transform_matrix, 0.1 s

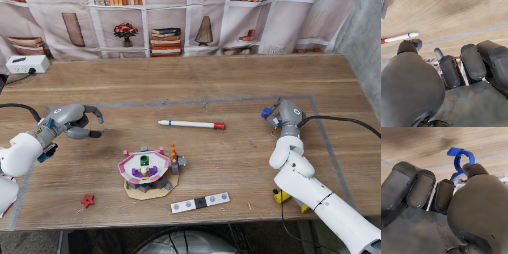R 633 -334 72, 55 19 -81, -56 80 -20, 13, tips -43 -153 230, -44 -174 230, -14 -138 140, 5 -143 133, 21 -150 124. L 565 234 135, 10 -49 -87, 98 18 1, 28, tips -66 149 220, -64 185 220, -32 150 130, -10 154 129, 2 168 110. Camera 34 -9 875, 57 -4 -82, -7 -100 0
right matrix: -0.615 -0.565 0.551 0.633 -0.569 0.801 0.186 -0.334 -0.546 -0.199 -0.814 0.072; gripper: 0.013; thumb: -0.043 -0.153 0.230; index: -0.044 -0.174 0.230; middle: -0.014 -0.138 0.140; ring: 0.005 -0.143 0.133; little: 0.021 -0.150 0.124
left matrix: -0.157 0.983 0.098 0.565 0.852 0.185 -0.490 0.234 -0.500 0.006 -0.866 0.135; gripper: 0.028; thumb: -0.066 0.149 0.220; index: -0.064 0.185 0.220; middle: -0.032 0.150 0.130; ring: -0.010 0.154 0.129; little: 0.002 0.168 0.110

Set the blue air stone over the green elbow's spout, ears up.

right matrix: -0.566 -0.652 0.504 0.624 -0.696 0.706 0.132 -0.329 -0.442 -0.276 -0.853 0.076; gripper: 0.004
left matrix: -0.157 0.983 0.097 0.565 0.852 0.184 -0.490 0.234 -0.500 0.006 -0.866 0.135; gripper: 0.030; thumb: -0.065 0.150 0.220
